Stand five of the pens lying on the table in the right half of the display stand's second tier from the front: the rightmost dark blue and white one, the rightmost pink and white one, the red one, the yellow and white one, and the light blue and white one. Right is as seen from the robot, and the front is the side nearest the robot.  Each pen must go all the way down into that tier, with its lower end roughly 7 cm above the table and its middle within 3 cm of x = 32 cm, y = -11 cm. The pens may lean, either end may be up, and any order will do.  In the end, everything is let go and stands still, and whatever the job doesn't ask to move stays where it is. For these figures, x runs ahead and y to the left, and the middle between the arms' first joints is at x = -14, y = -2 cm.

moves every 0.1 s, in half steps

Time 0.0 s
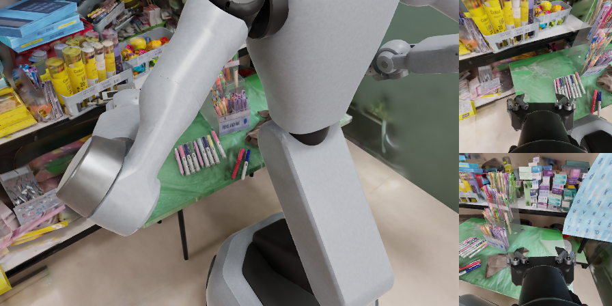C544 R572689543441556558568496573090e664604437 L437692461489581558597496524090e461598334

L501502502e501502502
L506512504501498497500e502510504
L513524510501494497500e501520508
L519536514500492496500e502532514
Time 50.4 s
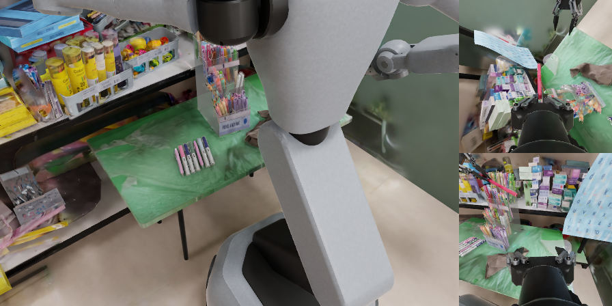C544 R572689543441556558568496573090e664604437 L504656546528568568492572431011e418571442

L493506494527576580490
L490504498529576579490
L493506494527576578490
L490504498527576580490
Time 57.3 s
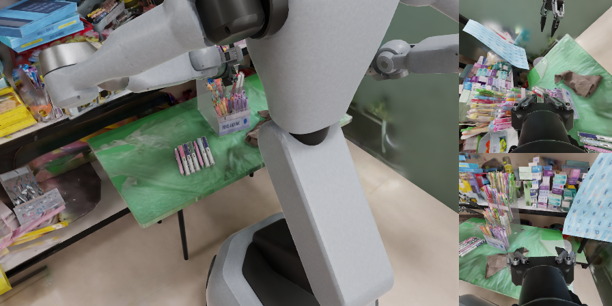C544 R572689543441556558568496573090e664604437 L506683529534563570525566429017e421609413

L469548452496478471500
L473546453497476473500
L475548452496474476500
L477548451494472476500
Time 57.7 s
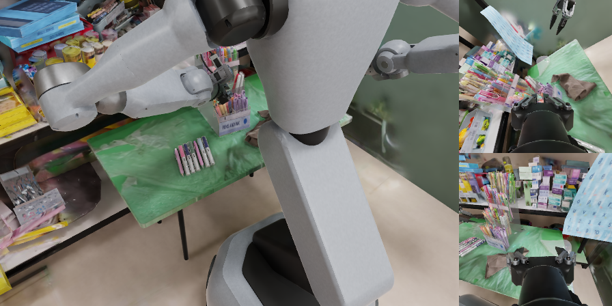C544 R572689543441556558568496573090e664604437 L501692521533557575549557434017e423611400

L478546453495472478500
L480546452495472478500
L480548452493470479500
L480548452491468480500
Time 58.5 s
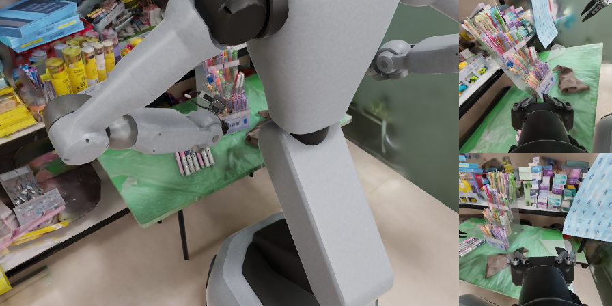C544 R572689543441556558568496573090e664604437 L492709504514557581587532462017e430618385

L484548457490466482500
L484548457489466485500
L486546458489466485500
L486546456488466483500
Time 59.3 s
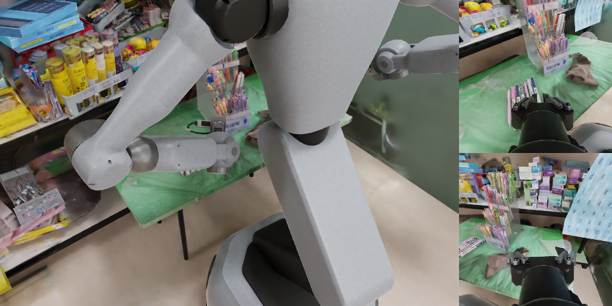C544 R572689543441556558568496573090e664604437 L485726489492567574600510502017e440626378

L485528476494478492500
L493530473493478490500
L493516483496488495500
L495512487497490497500
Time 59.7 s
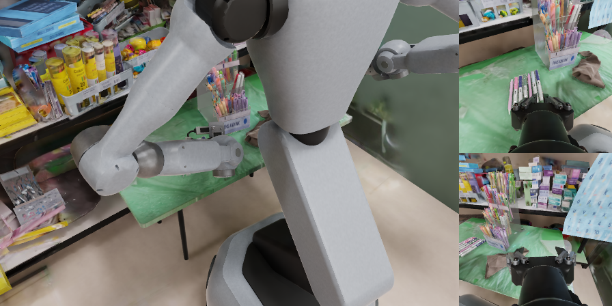C544 R572689543441556558568496573090e664604437 L484730485487570570599505514017e443628376

L493514488496488495500
L496516486496490495500
L495512489497492497500
L495510489497492497500
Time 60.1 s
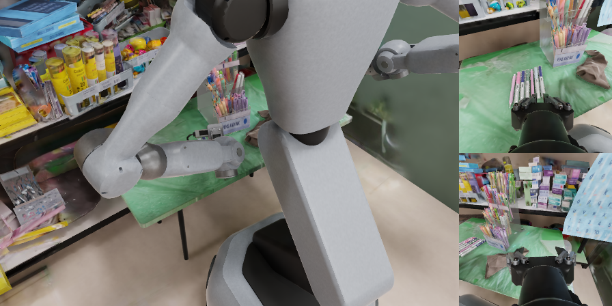C544 R572689543441556558568496573090e664604437 L483732483485572568598502520017e444628376

L498508490498494496500
L496508491499494498500
L498510490497494499500
L499510492497494497500
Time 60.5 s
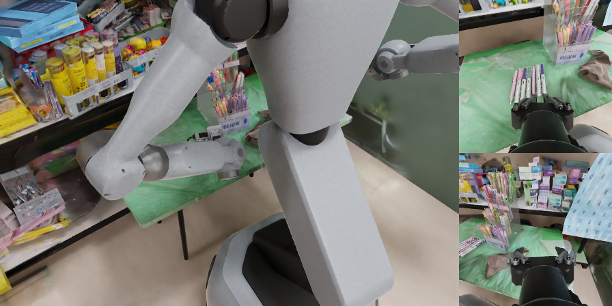C544 R572689543441556558568496573090e664604437 L482734482483573566597500524017e445629375

L498506494
L498502496
hold
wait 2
L495506509
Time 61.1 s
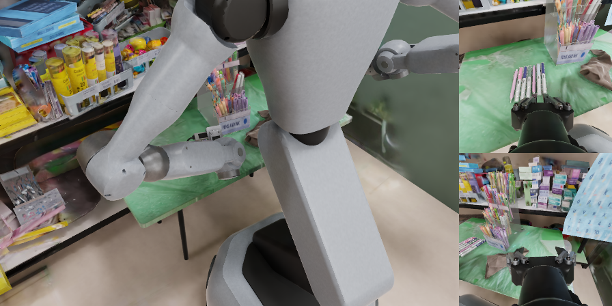C544 R572689543441556558568496573090e664604437 L482735481483574565597500525017e446629375

L493510520
L491512525
L494508516
L493510509
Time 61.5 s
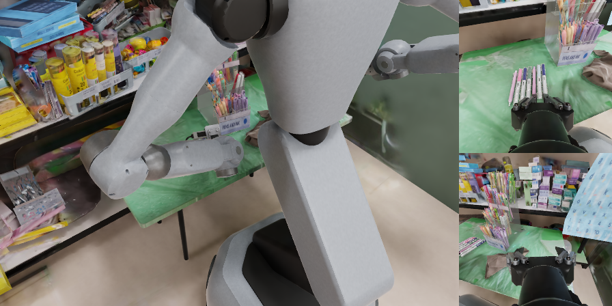C544 R572689543441556558568496573090e664604437 L481737485483574565597500525017e446631377

L497512508
L497510508
L496510506
L498506505
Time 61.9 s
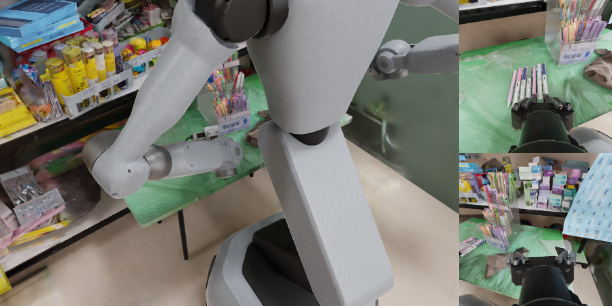C544 R572689543441556558568496573090e664604437 L480739486483574565597500525017e447632378

L498506505
L500508504
L497510503
L499506503
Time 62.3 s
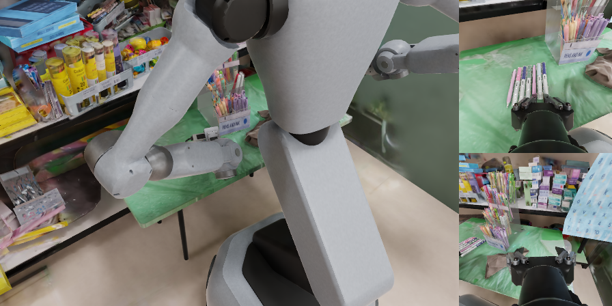C544 R572689543441556558568496573090e664604437 L480740486483574565597500525017e447633379

L499502503500502500484
L501500502500502500484
L498500501501502502490
L499500498501500502490
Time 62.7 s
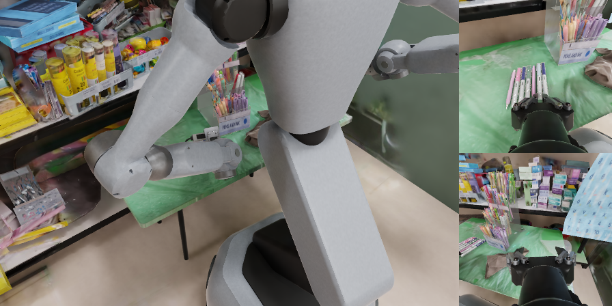C544 R572689543441556558568496573090e664604437 L480740487483573566597500525011e447633379

L499502498500500500490
L499502498
hold
hold
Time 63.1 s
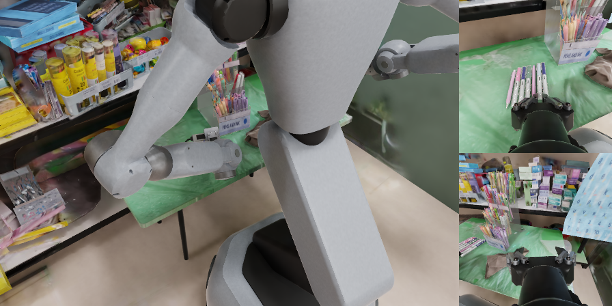C544 R572689543441556558568496573090e664604437 L480740487484573566597500525011e447632379

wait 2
L499470494
L502440488
L509412496507514506490
L516400506515528511490
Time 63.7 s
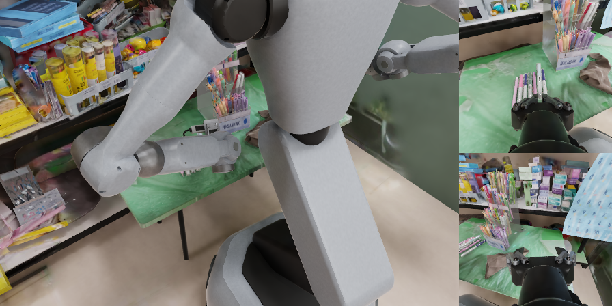C544 R572689543441556558568496573090e664604437 L480728486485571569598503518011e442626376

L514394513518534512490
L518390521517534510490
L521388534516534513490
L525388544514536513490
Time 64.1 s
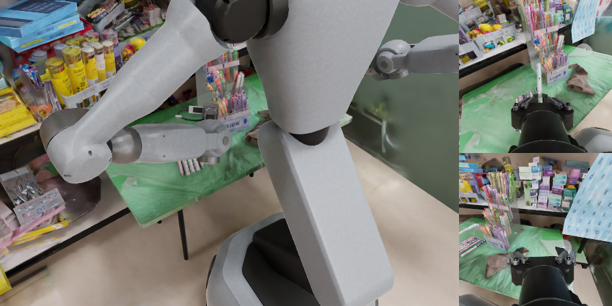C544 R572689543441556558568496573090e664604437 L482709489495563578599511498011e433616373

L531392557512536512490
L529396564511536515490
L532402575511536515490
L527408580509536516490
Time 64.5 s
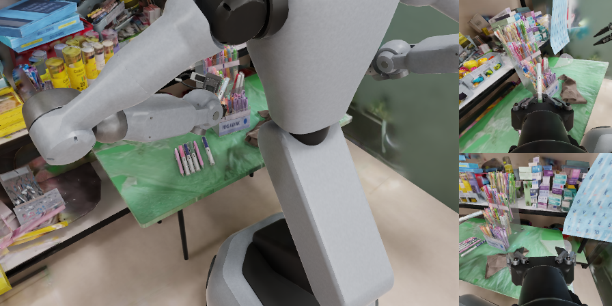C544 R572689543441556558568496573090e664604437 L490688503513558581592523469011e427609379

L525412589507534517490
L525416594506534519490
L529418599507534521490
L526420597505534522490
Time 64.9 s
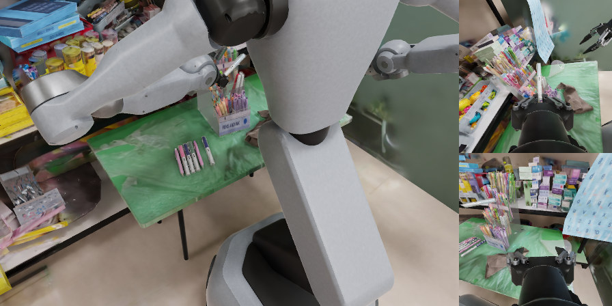C544 R572689543441556558568496573090e664604437 L495675518524558578580534450012e423609390

L525424598501532523490
L523428601498528527490
L530428600497526529490
L532428600495524530490e465332708
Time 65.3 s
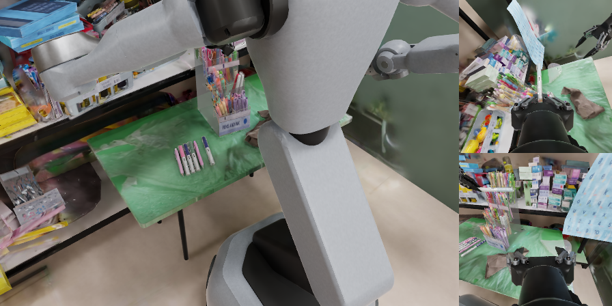C544 R572689543441556558568496573090e664604437 L503660538529566569559544433012e419601419

L511456561511548556490e473310657
L492482527527572580490e491332595
L487506499528576581490
L494508496527576578490
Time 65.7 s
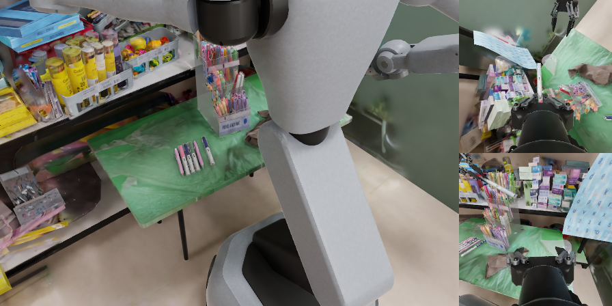C544 R572689543441556558568496573090e664604437 L504656544528568568493572431012e417570441

L496506495527576580490
L495504498529576579490
L497504497528578577490
L496504495527576578490
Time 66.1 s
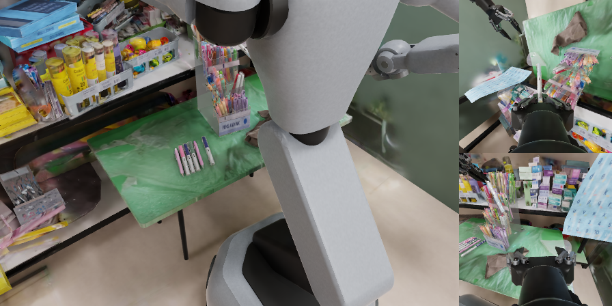C544 R572689543441556558568496573090e664604437 L504656544527569567424558471012e425549451

L492504497527576580490
L495502498529576579490
L493504499529576579490
L492504497527576580490
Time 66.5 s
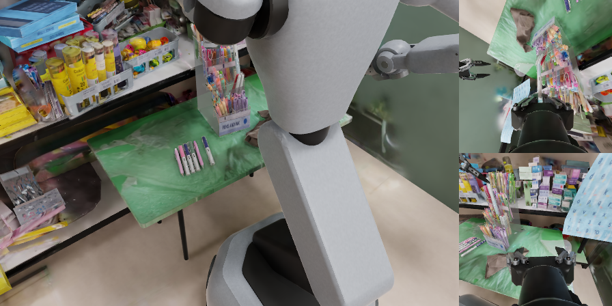C544 R572689543441556558568496573090e664604437 L504657544526569568405506531012e439531462

L490502498515544546490e541466520
L491502499504510514490e497500497
L496502502
L506500499
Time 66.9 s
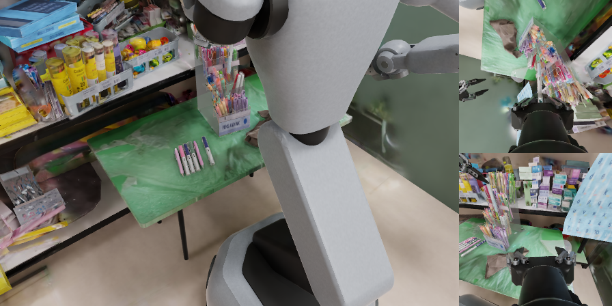C544 R572689543441556558568496573090e664604437 L502657544525569568409492541012e444528464

L504500498
L504500498
L504500498
L504502498
L503502497
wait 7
L503530501
L504560500500500504490
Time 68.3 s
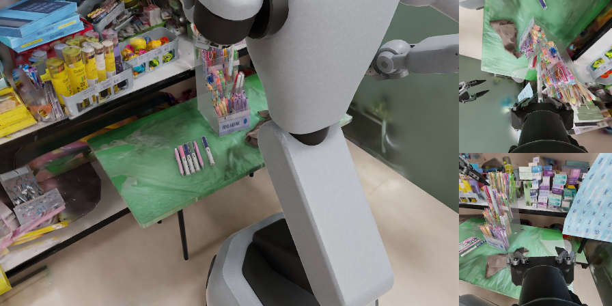C544 R572689543441556558568496573090e664604437 L503659544525569568409492541012e444529465

L504574498498500505490e486574528
L506572499500500504490e476582519
L503570501500498504490
L508566499
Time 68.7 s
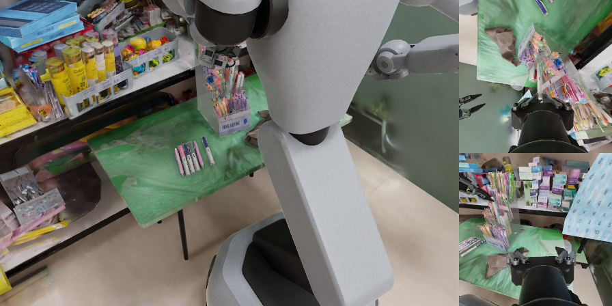C544 R572689543441556558568496573090e664604437 L504673543522571567410489542012e442543471

L504540500e481556502
L498534501501500502490e469558489
L497532503
L501534502
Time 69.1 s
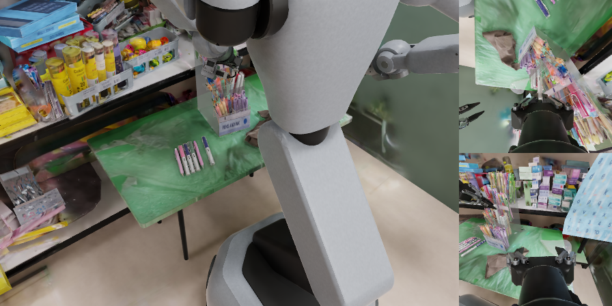C544 R572689543441556558568496573090e664604437 L505682542522571567410488542012e439554471

L499526503
L497522503501498502490e479540487
L497518503e475542482
L497514503
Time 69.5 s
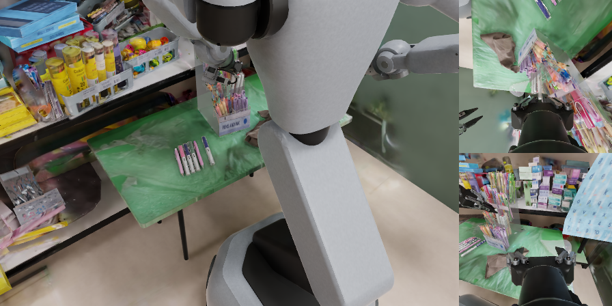C544 R572689543441556558568496573090e664604437 L505686542521571568410487542012e437561470

L500508504
L497508503
L499510503e486524487
L499510503501500502490e482528484
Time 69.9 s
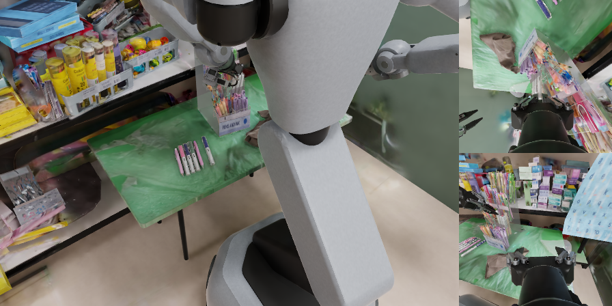C544 R572689543441556558568496573090e664604437 L506688542521571568410487542012e436564469

L496508502
L497502503
L495500504
L495500504
L497500503
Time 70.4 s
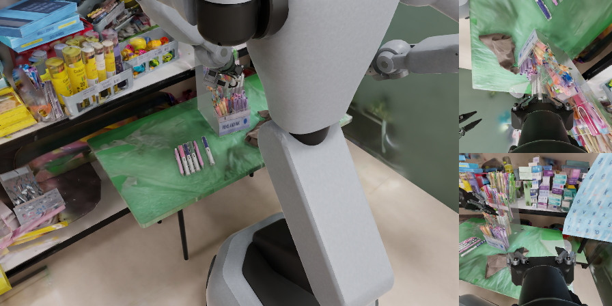C544 R572689543441556558568496573090e664604437 L506689542521571568410486542012e435566468

hold
hold
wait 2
L500500500498500501514
L500500500498500501510
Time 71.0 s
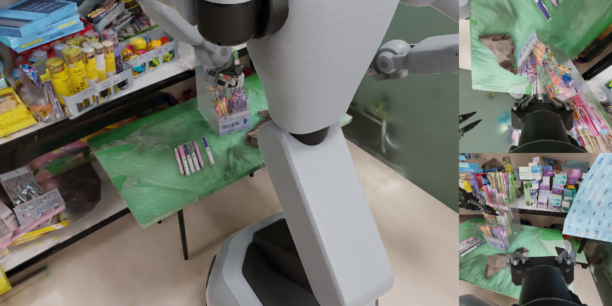C544 R572689543441556558568496573090e664604437 L505690542520571567410486542016e435566468

L501498502500500500508
hold
hold
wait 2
L500476489
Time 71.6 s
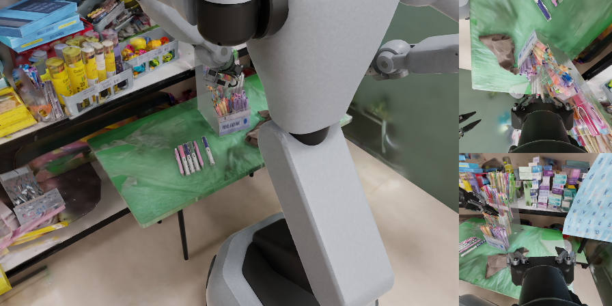C544 R572689543441556558568496573090e664604437 L505689542520571567410486542021e435565468

L499456477
L510442457500504500540
L525440441500506500540
L531440435500508500540e479464470
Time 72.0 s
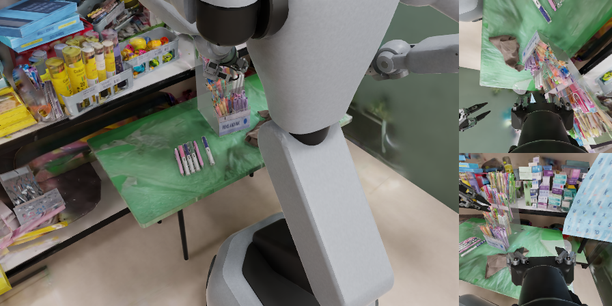C544 R572689543441556558568496573090e664604437 L508678534521571567411486544056e432557464

L532442432499508498540e480466469
L530440437499506498528
L532438437500508500515
L520462459
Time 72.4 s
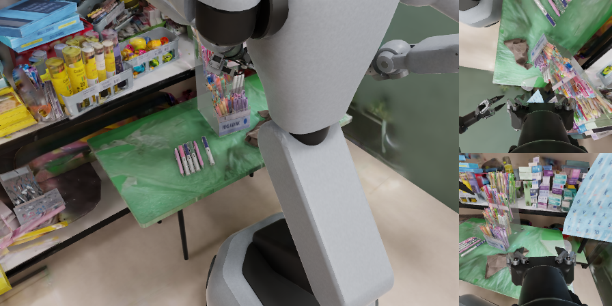C544 R572689543441556558568496573090e664604437 L513667523525571566413486547089e429550459

L508488483
hold
hold
hold
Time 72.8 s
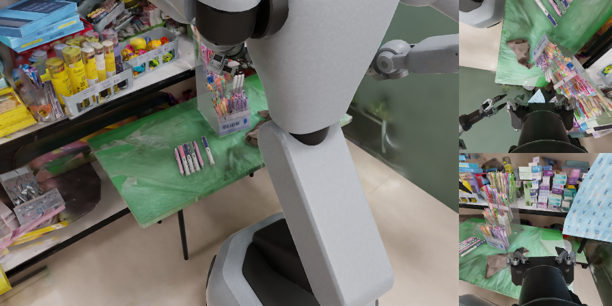C544 R572689543441556558568496573090e664604437 L514666522525571566413486548089e429549459

hold
hold
hold
hold
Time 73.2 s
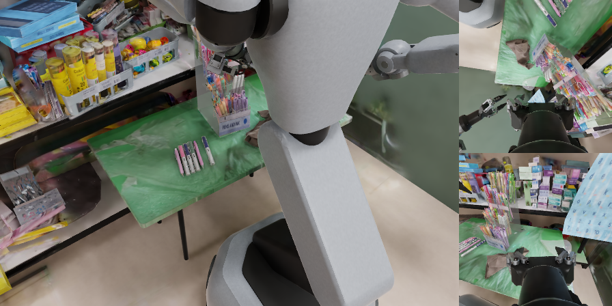C544 R572689543441556558568496573090e664604437 L513666522525571566413486548089e429549458

hold
hold
hold
hold
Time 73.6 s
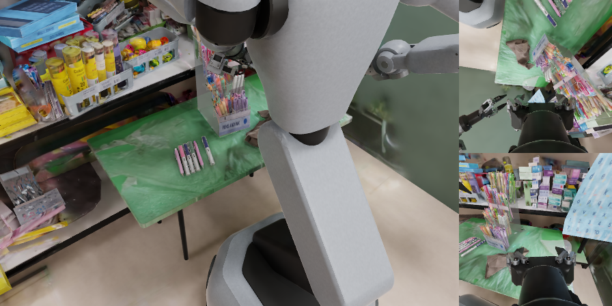C544 R572689543441556558568496573090e664604437 L514666522525571566413486548089e429549458

done
